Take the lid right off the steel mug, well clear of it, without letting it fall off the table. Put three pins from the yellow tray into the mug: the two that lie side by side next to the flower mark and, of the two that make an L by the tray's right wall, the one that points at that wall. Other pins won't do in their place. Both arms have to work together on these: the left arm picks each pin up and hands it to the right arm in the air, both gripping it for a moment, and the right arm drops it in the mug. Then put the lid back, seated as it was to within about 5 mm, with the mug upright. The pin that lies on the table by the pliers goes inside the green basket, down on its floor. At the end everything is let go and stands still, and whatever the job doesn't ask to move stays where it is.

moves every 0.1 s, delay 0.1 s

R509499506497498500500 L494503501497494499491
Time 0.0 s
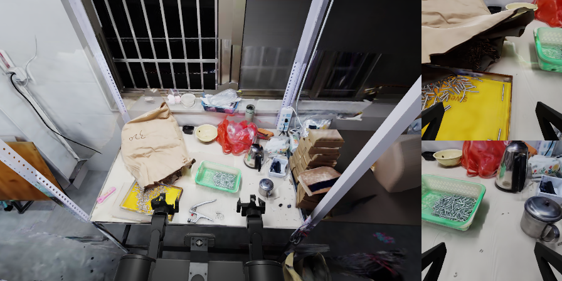C548 R551772386502538593600499499099e561783270 L439776391505539592600502493099e421783275

R515498511493496499500 L488507504494489498491
R537492524490494496500 L483510507491481495474
R548487532487492496500 L476511511488474495480
R559488536485493494500 L475515513487471493469
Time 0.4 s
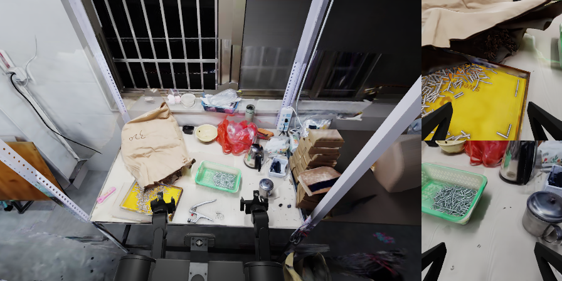C548 R557773390493551586600501508099e570780277 L432779391487549586599500515075e428784278

R559490537484493495500 L476518513486471492481
R557496537483493495500 L474525514486473492470e513495545
R556499539483493495500 L474530516486475493483e500493546
R534513534489496497500 L478535517490487499490
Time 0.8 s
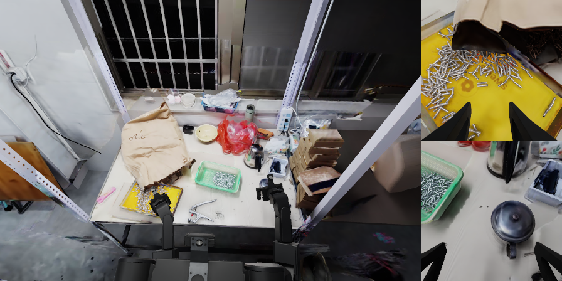C548 R575770400486567573598500519099e588769293 L423785394464565567586494551040e441784291

R512526528495499499500 L486538518496497500500
R494533515496499500500 L490535509496500500500
R490527511497499500500 L488529504496499501500e481498504
R489510509 L492515503e483498503
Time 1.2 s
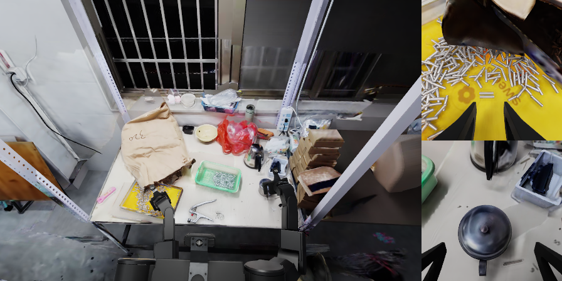C548 R586777411487575565598500521099e594762303 L417797400458570557579497562029e439783299

R491500506 L494505503498502503500
R492499503 L499502502
R492499503 L500502501
R492499503 L500502501
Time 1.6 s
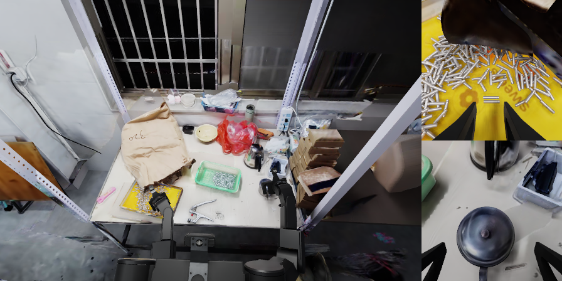C548 R585779412486575565598500521099e594762304 L415799401457570557579499562029e435783300

R492499503 L500502501
R494499502 L500502501
R497499501
hold
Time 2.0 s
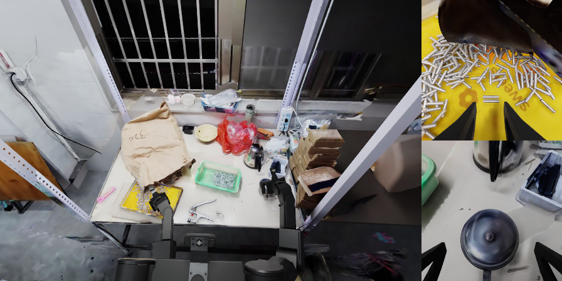C548 R584778412486575565598500522099e593762305 L415800401457570556579499561029e435783300

hold
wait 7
R499507505 L500504501
R498515510 L499508502
R498521511 L498509502
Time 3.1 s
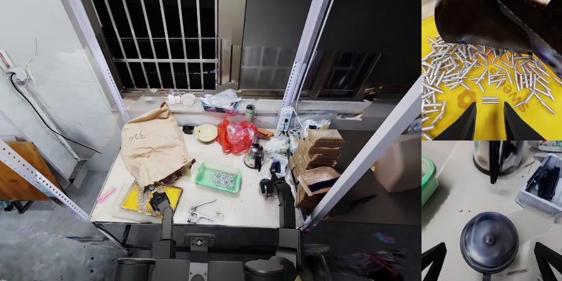C548 R584778413486574566597499522099e593762305 L415800401457570557579499561029e435782300

R498522510 L498507501e491499502
R500517507 L498505501e489499502
R500512505 L496503501
R501507502 L499503500
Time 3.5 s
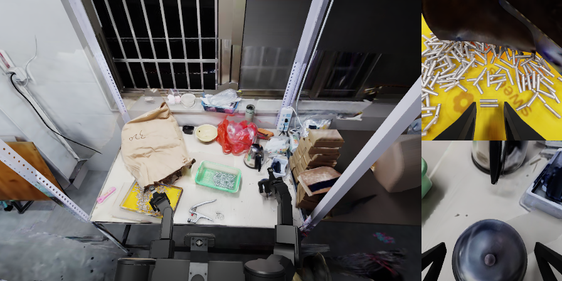C548 R583785418485574566597500522099e591761309 L415803402457570557579499561029e432782301

R501504501 L501502500
hold
hold
hold
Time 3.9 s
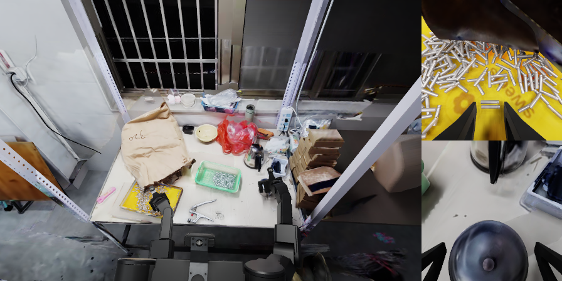C548 R583786418485574565598500522099e591761309 L414803402457570556579500561029e432782301

R500502499
hold
R500502499
R500503499
R500503499
R500503499
R500502499
R500502499
hold
R500502499
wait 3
R500500500500500501495 L500502500
R500500500500500501495 L500503501
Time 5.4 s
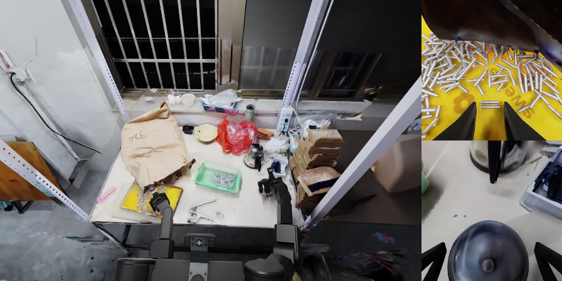C548 R583787419485574565598500522099e591761309 L414803402457570556579500561029e432782301

R501500500500500500495 L500505501
R501500500500500500495 L500504501
R500499500500500500495 L500503500
R500500500500500500495 Le493499502
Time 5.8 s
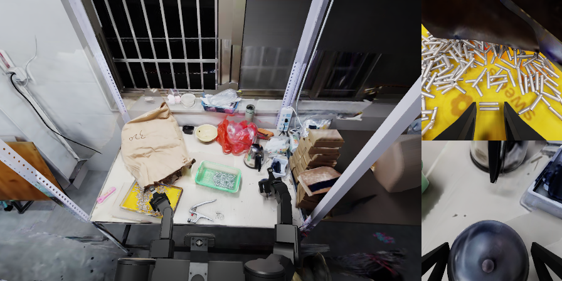C548 R583787418485574565598500522090e591761309 L414805403457570557579500561029e432782301

R500500500500500500495 Le493499502
R501500500500500500495
R501500500500500500495 L499501499
R501500500500500500495
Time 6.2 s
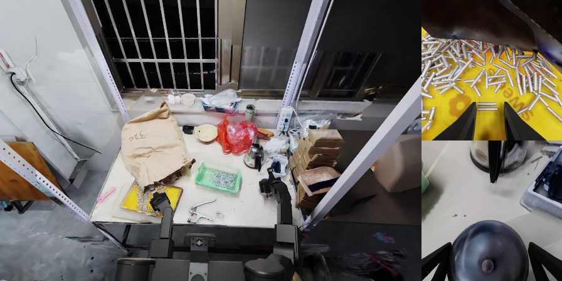C548 R583787418485574565597500522085e591761309 L415805403457570557579499561029e431782302

R501500500500500500495
R501500500500500500508 L499501499
L499502499
L499502500
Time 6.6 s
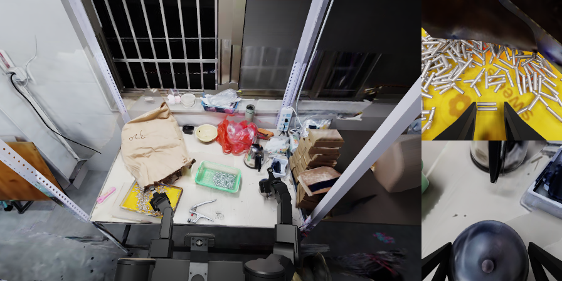C548 R583787418485574565597500522084e591761309 L415805403457570557579499561029e431782302

L499502500
L499502500
L499502499
L499502499
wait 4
R500490499 L499502500499499500495
R499480498 L500502500499499500495
R487479488 L500503499499500500495
R476480479503500500500 L501503499499501500495
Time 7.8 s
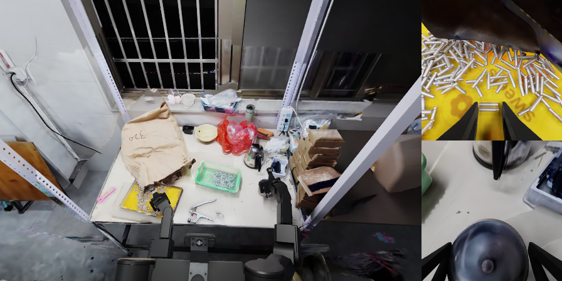C548 R582785417485576563597501522084e590762308 L414805403456570556579499562025e431782302

R461489463504499500500 L501503499499501500495
R448502452502498501500 L501502500500500500495
R444502450502498501500 L501502500
R449497454504498501500 L502502500e494499501
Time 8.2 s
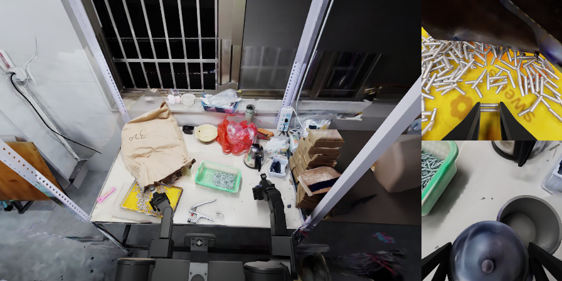C548 R569785404486577563598501521084e586769298 L414805403456570557579500561020e430782302

R460493466504498500500 L502502499e493499501
R470494474503499500500 L501502499
R483493488 L504495495
R489495494 L507488492
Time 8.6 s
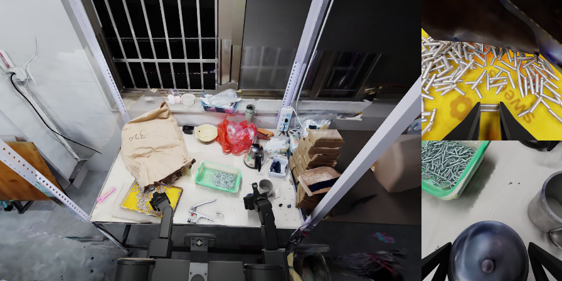C548 R557785393486575564598500521084e579775289 L414805404456570557579499561020e429781302

R495496497 L510478488
R495497497 L514469486
R495497498e504498499 L513466492504501500500
R495497498e505498499 L512469497505501500500
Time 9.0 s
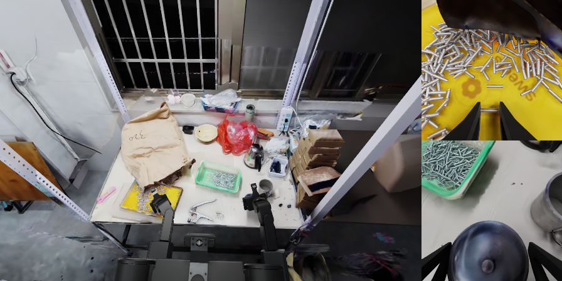C548 R556785392486575565598500522084e578776288 L416802398456573552579503562020e429782300

R497498497 L507480499505500500500
R502498498 L505487500504500499500
R503499499 L504492500e496499501
R503499500 L504491501503500500500
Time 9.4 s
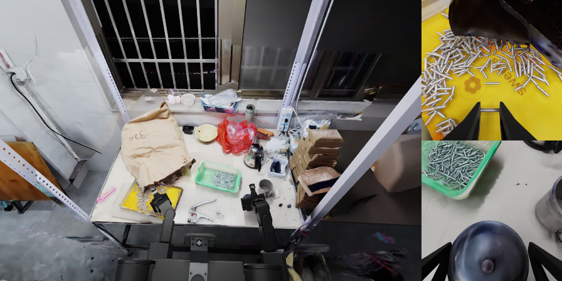C548 R554784391485575565598500522084e578776288 L418797397456572554579502561020e429782299

R503499501 L503490502503501500500
L500490502503500500500
L499492501
L500496501
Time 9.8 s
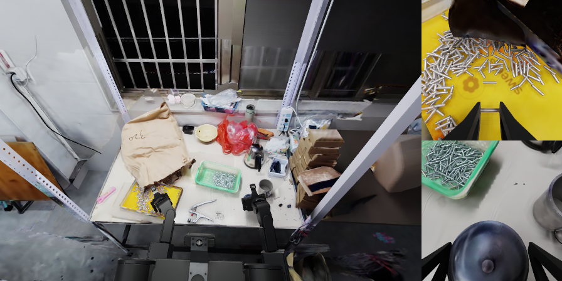C548 R555784391486575565598500522084e579775288 L419795397457571555579501561020e428782300

L501497501
hold
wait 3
R499510500
R500520500
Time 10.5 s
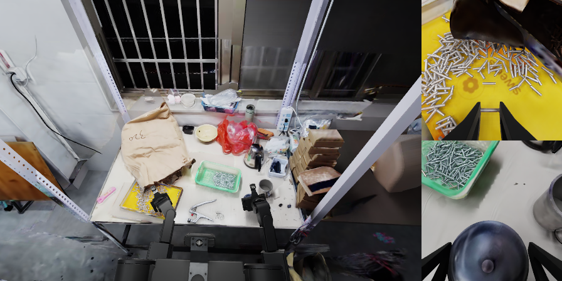C548 R554784391485575565598500522084e579775288 L419794397457571556579500561020e428782300

R501540497
R501555495496500500500
R500553494495500500500
R499544495496500500500
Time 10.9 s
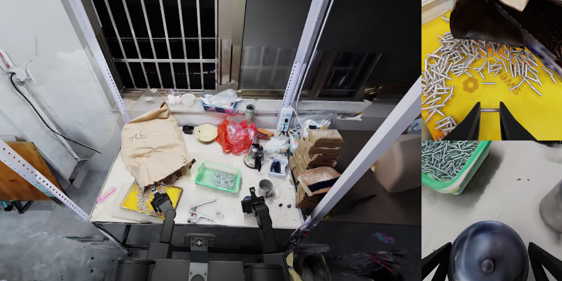C548 R555795393485573567597499522084e579776285 L419794397457571556579500561020e428782300

R498529496
R497523495
R497515495
R496510496
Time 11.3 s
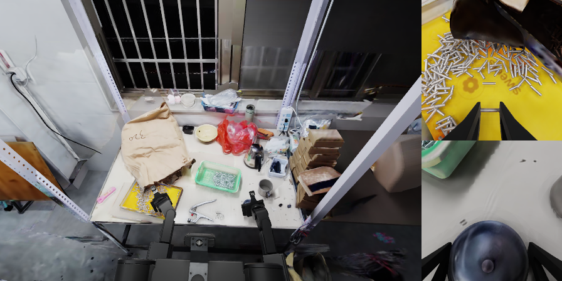C548 R556804392486573566598499522084e579776284 L419794397457571556579500561020e428782300

R495506497
R495506497
R495505497
R495505497
R495505497
R496504498
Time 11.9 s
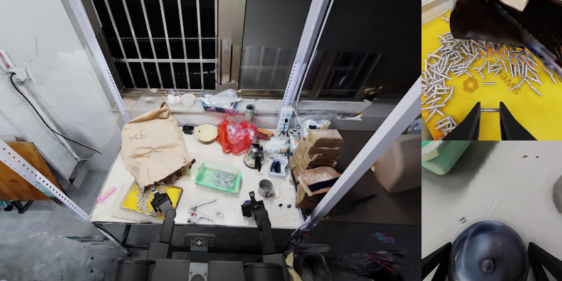C548 R556805392486574566597499522084e579776284 L419794397457571556579500561020e428782300

R498502499
R498502499
R498502499499500500514 L505496499499504496500
R498502499499500500512 L510492499498508491500
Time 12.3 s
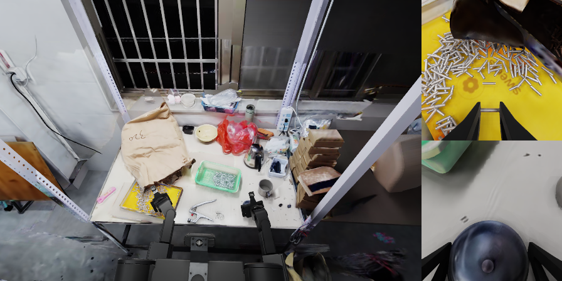C548 R555806392485574566597500522084e578776283 L419794397457571556579500561020e428782300

R497501499500500501508 L516482498498514485500
R498501499 L521477497497517480500
R499489498 L520470496498518479500
R501477496 L521468497498519477500
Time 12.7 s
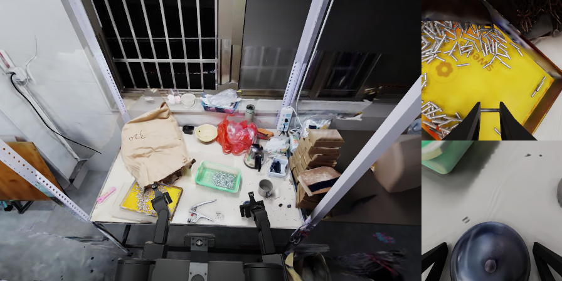C548 R555806391485574565598500522095e578777283 L430790395491583554589482542020e422781300

R494455497502497504500 L521466499499519477500
R487437500504495508500 L521466501499518477500
R474436509508490516480 L527470503497512474500e457479521
R460441516510485524480 L530471505495509475500e466479524
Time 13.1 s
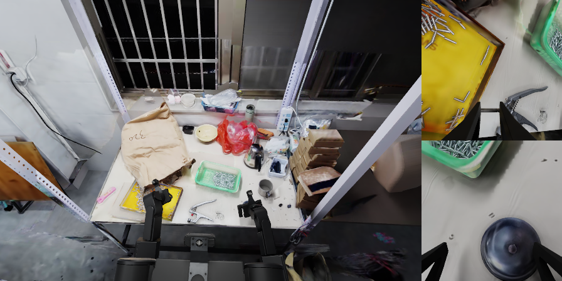C548 R547795387472575560595512530091e578777284 L443779392539580545584449519020e416778304

R454452519508484526474 L540474511494499475500
R451461519506484527486 L551479516492489473500
R448468518504483528476 L560484518491483473500e553508524
R448470518504482528485 L554487520490479475500e552504522
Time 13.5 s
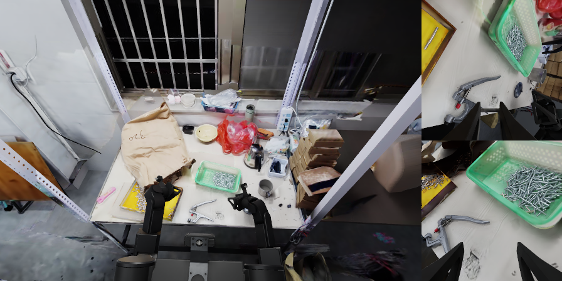C548 R526778392432549554573541555056e574777293 L458769396562566542558425532020e417775313

R445471518504482527477 L545489518491481480500
R445473518503482527486 L547489518491482479500
R452478517502485522483 L540492513493487483500
R459485517501489515492 L526495510495490489500e532498506
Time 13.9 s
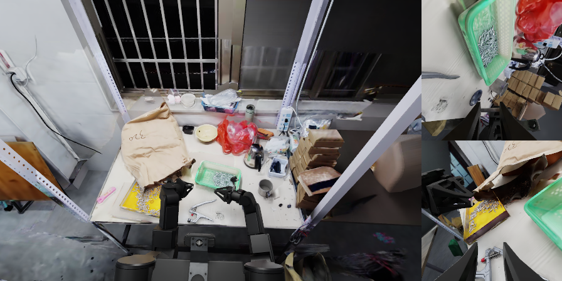C548 R503767396407513534535558574026e565776306 L476764401567554552525419553020e437776318

R468490514500494509495 L508501506496494495500e507498504
R472492513500498504500 L501501502
R477492511 L498501503
R480491510 L499501503
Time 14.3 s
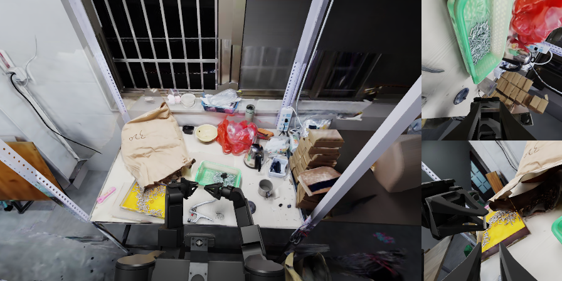C548 R490765400404501527522562576019e557774315 L481763403567551554515420558020e444776319

R490490509 L499501503
R498490507 L499501502
R503491507 L499503501
R504491507 L500503501
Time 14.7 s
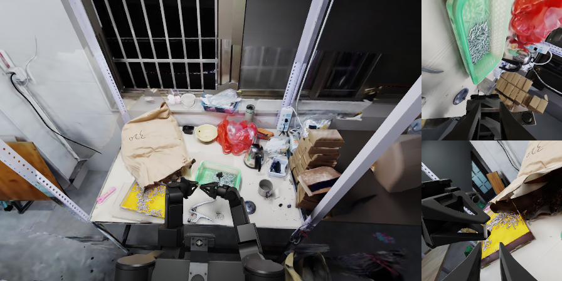C548 R484765401403501526521562576019e553773317 L481763403567551554515420558020e444776319

R504493505 L500502501
R504497503
R503499502
R502498501
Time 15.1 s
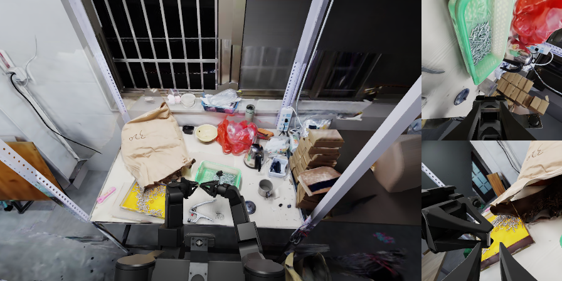C548 R484763402404500526521561577019e553773318 L481763403567552554515420558020e444776319

R502499501
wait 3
R498499500
R494499500
R494498500
R495497499
R496497499
